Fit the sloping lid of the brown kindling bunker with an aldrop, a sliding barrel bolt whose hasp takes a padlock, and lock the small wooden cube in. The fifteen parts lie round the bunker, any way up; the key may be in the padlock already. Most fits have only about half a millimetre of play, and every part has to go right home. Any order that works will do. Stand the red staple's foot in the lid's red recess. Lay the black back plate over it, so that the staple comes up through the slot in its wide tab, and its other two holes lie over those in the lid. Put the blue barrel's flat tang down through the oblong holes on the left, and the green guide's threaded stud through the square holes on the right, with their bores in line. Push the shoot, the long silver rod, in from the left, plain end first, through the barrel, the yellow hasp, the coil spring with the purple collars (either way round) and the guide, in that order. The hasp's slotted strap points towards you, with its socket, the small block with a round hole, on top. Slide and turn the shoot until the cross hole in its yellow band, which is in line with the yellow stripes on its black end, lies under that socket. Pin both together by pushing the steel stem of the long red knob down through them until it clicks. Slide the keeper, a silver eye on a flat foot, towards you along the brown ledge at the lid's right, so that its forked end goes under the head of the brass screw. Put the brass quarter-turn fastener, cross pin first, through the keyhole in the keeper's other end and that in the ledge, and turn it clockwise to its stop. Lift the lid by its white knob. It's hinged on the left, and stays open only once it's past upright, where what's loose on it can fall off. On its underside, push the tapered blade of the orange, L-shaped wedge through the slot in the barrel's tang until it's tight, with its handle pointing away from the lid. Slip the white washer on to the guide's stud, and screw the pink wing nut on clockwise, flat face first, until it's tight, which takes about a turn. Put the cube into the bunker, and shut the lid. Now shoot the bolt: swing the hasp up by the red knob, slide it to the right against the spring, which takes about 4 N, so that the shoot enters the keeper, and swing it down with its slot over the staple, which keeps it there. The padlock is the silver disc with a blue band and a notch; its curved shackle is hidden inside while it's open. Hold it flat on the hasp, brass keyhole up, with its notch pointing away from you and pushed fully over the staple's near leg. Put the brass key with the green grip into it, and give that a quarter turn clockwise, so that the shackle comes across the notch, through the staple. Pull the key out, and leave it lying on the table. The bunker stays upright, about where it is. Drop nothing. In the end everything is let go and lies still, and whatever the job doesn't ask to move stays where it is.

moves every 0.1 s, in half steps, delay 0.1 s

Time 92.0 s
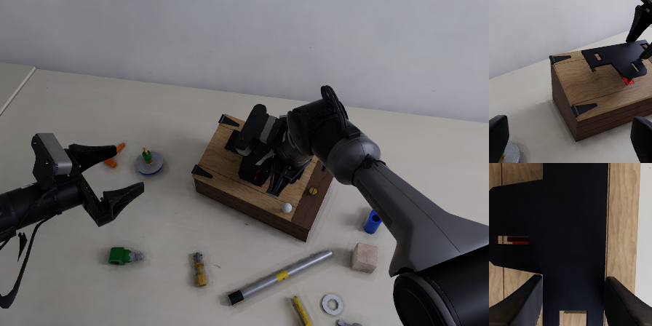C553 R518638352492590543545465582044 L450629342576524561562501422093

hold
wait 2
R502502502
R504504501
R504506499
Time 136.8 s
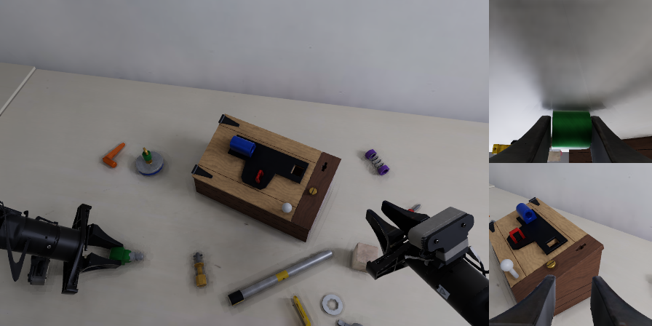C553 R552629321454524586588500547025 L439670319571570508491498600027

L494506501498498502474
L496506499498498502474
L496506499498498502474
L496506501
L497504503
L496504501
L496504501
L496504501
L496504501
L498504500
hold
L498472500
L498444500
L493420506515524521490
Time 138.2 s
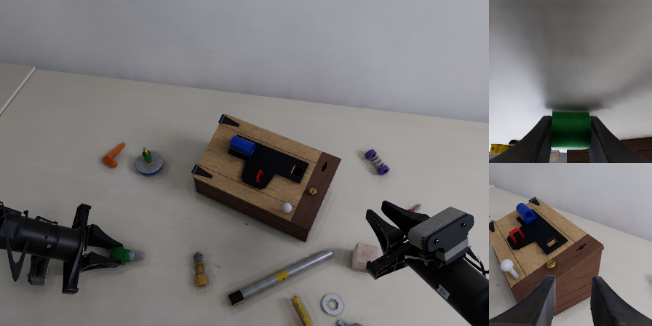C553 R552629321454524586588500547025 L438669319569572509488499599027

L492406510528552537490
L492424520534576556490
L490448522535584566490
L494462540536586574490
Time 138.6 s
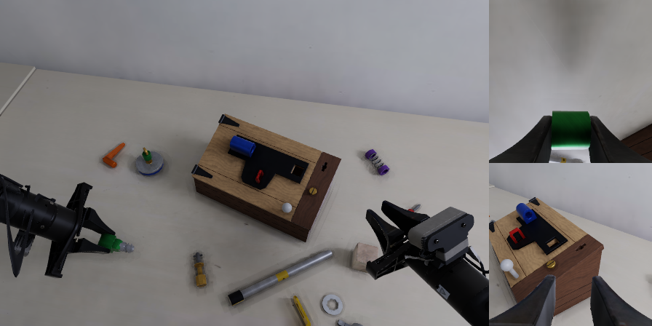C553 R552629321454524586588500547025 L436659322549587501524486596027

L495466562543584577490
L515452591555580574490
L536442611562578571490
L573426619570572561490
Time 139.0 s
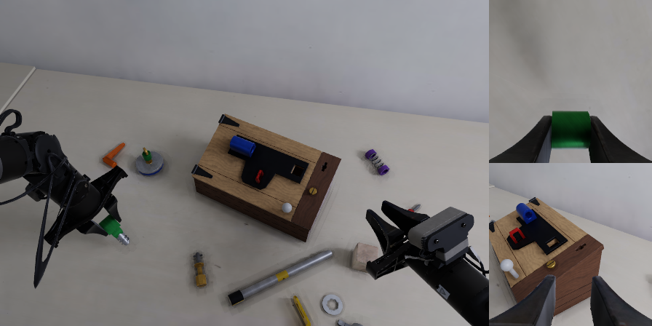C553 R552629321454524586588500547025 L439655333512599510571485568027

L597414620575570554490
L625402604574566539490
L640396591572560530490
L651394566568556520490
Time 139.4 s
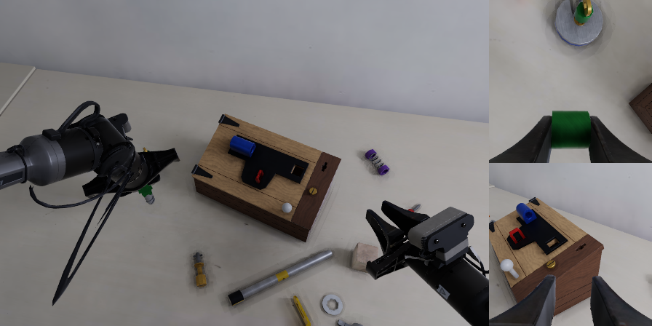C553 R552629321454524586588500547025 L457644350498589545595487529027

L660392548566554514490
L665394524561552507490
L670394509558550504490
L671402488555550500490
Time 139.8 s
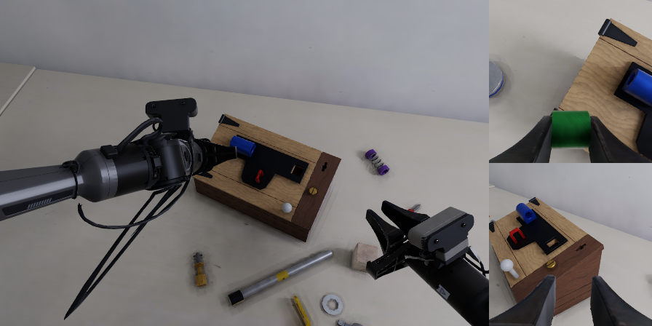C553 R552629321454524586588500547025 L484633355511572569599490494027

L672410473553548499490
L663428459547546498490
L653444451543544499490
L617468465535534499490
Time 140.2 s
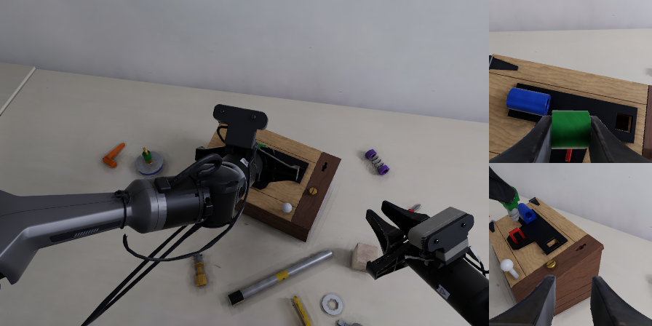C553 R552629321454524586588500547025 L512628348532556577593497464027

L588486479528526498490
L546494506520512496490
L518494527513502495490
L505484532511498494490
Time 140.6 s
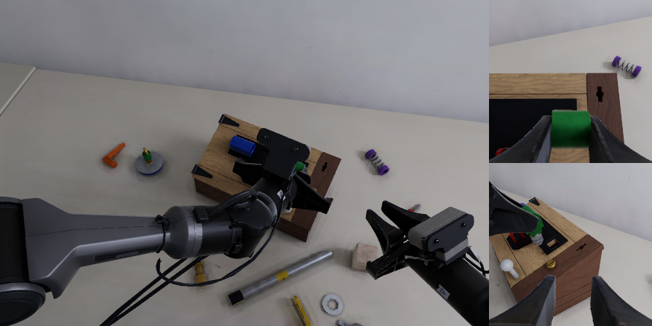C553 R552629321454524586588500547025 L523634344541551575587502451027

L498478531510496492490
L498466527510496492490
L498464521509496494490
L496464517509496496490
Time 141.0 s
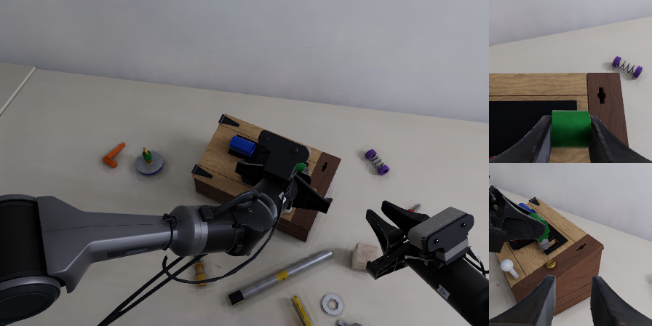C553 R552629321454524586588500547025 L524636346542550576587500451027

L495464515509496496490
L495466515507496496490
L495466515507496496490
L497468513507496496490
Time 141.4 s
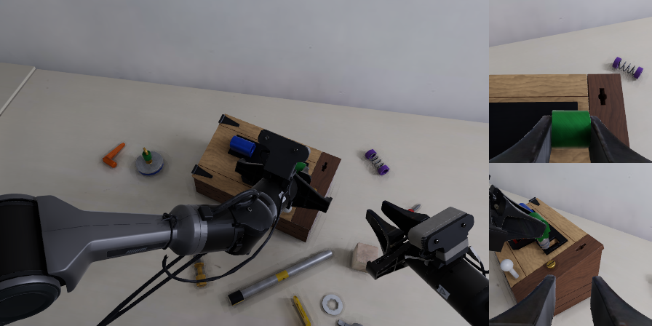C553 R552629321454524586588500547025 L523635347542550576587500451027

L498470511507496496490
L499474506505496497490
L498482502
L500488500
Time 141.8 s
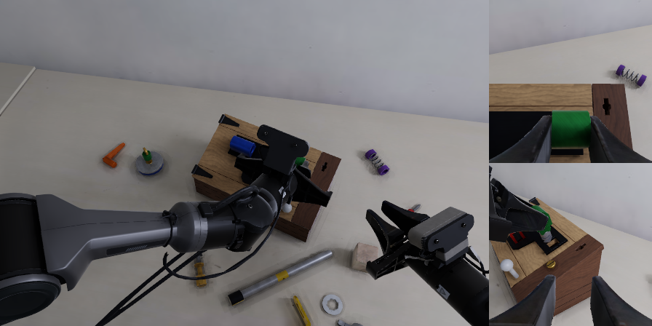C553 R552629321454524586588500547025 L523633349541547578588501453027

L500492498
L502494498
L500496498
hold
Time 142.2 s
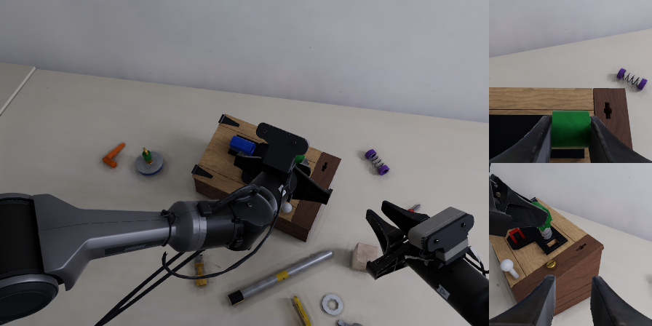C553 R552629321454524586588500547025 L523632349541547578588501453027

hold
hold
hold
L500506500500502498490
L500508502497506495490
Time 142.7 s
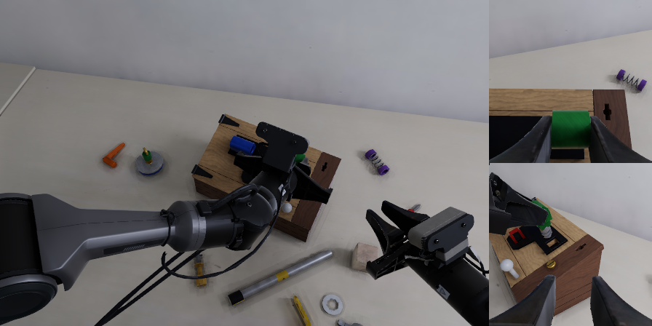C553 R552629321454524586588500547025 L523632349541546578588500453027

L502512502497508495490
L504518499495510497490
L502518498496506499490
L502514498
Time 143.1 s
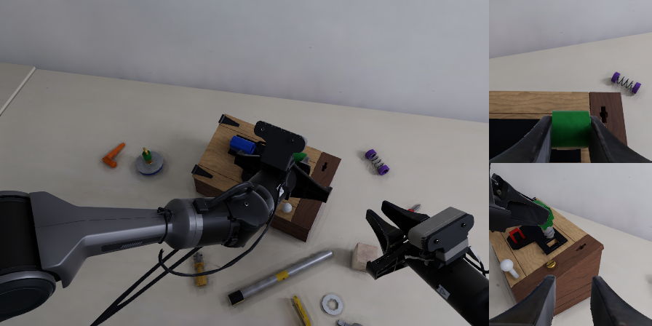C553 R552629321454524586588500547025 L524632349545545577587497450027

L499514496
L499514496
L500512498
L500514498
L498512498
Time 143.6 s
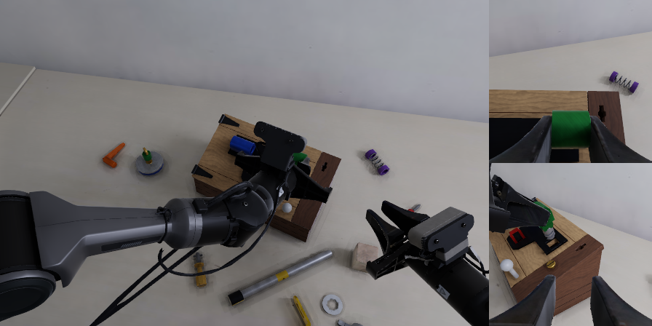C553 R552629321454524586588500547025 L524632349546546576587496450027

L498510498
L498506500
hold
hold
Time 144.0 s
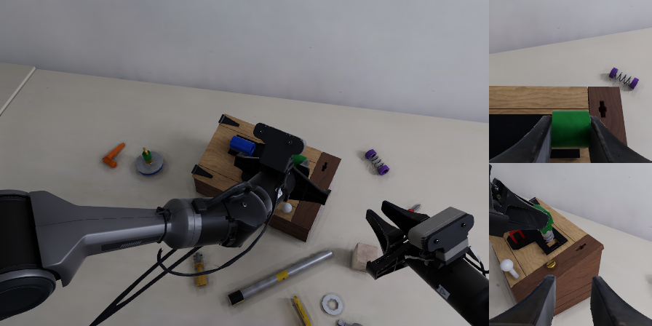C553 R552629321454524586588500547025 L523633349546547576586497450027

hold
L500506500498504500490
L498508502496508499490
L498508502496508499490
hold
L502498502
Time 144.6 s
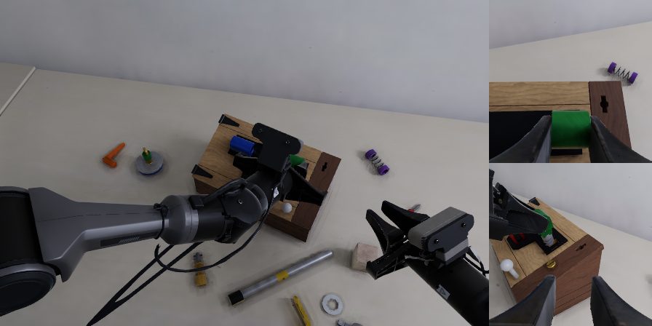C553 R552629321454524586588500547025 L523635349548548573585496447027

hold
L502500502
L502502502
L502506502505496503490
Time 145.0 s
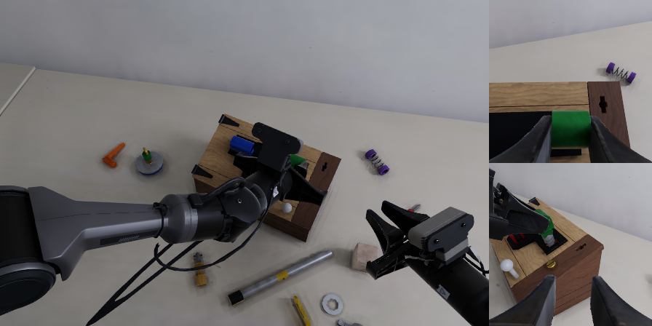C553 R552629321454524586588500547025 L524635349549548573584495446027

L504510501510494508490
L503514505502490502490
L504514507494488493490
L501514506492490493490
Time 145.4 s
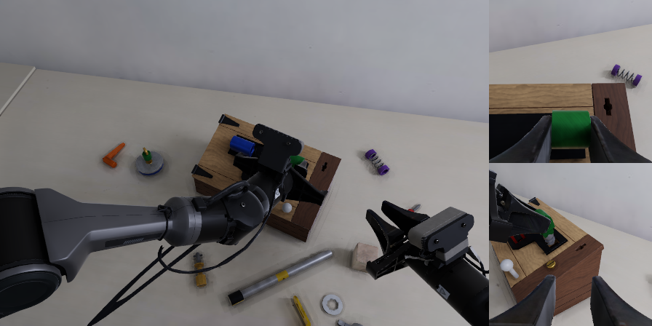C553 R552629321454524586588500547025 L523636350547547575586497449027

L501512504495492495490
L502512502498494498490
L502512502
L500510502
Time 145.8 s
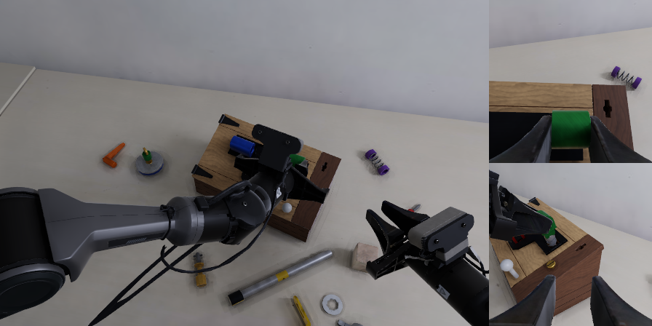C553 R552629321454524586588500547025 L524636350546547575587494450027

L498510502
L498506502
L498506502
L498504502
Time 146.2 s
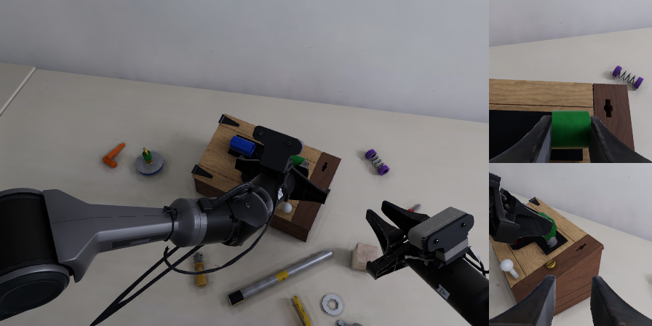C553 R552629321454524586588500547025 L524637351545547576587494452027

L498504500
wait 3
L500508502
L501512504498502502490
L503514503
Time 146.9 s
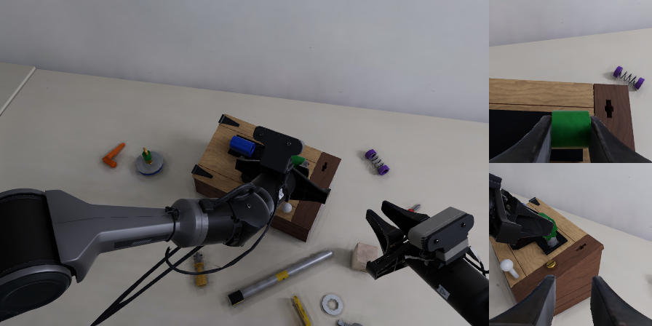C553 R552629321454524586588500547025 L524637351545547576588494452027

L502514502501504504490
L503516503499504506490
L503516503499504506490
L504516501501504506490
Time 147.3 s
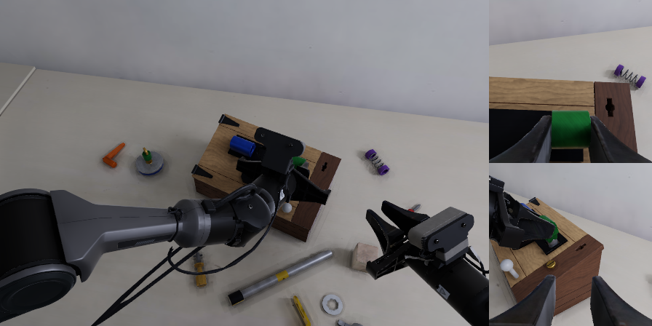C553 R552629321454524586588500547025 L524639351544548576587495452027

L504514501
L502512502499504504490
L502512502499508506490
L502512502497508505490
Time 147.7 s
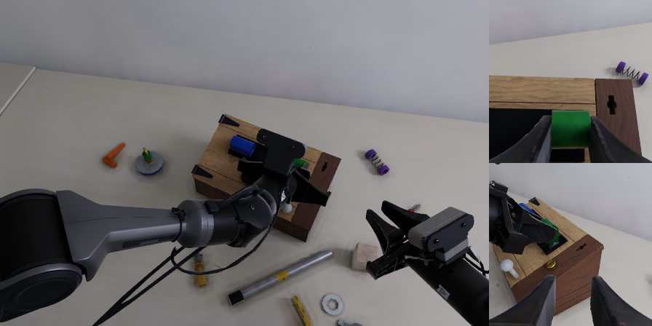C553 R552629321454524586588500547025 L525640352544548576587497451027

L502512502495508503490
L502512502494508501490
L502512502492510500490
L502510502493508497490
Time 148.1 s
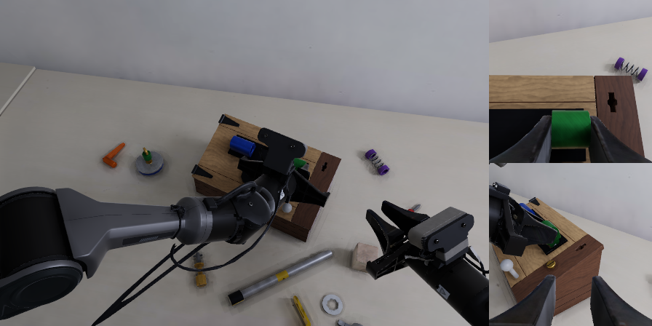C553 R552629321454524586588500547025 L525641352546550574586496449027

L502510500494508499490
L503506495496504499490
L505504493498500498490
L505504493498498498490
